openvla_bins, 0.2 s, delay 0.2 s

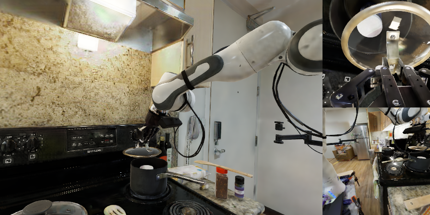R -85 166 755, -39 88 25, -57 -2 -82, 18. Camera 439, 4 -100 1

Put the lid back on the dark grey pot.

129 145 129 128 128 127 0
